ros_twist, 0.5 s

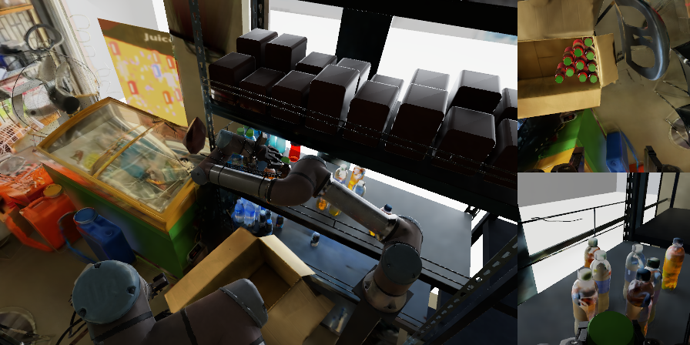R 594 -357 232, -53 -71 -47, -80 60 0, 41. L 313 387 418, 41 -5 -91, 5 100 -3, 57. Camera -67 361 1055, 56 -48 -67, -65 -76 0

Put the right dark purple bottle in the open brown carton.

right_twist: {linear: {x: -0.007, y: 0.026, z: 0.050}, angular: {x: -0.10, y: 0.01, z: 0.56}}
right_gripper: {position: 0.001}
left_twist: {linear: {x: 0.000, y: 0.000, z: 0.000}, angular: {x: 0.00, y: 0.00, z: 0.00}}
left_gripper: {position: 0.058}
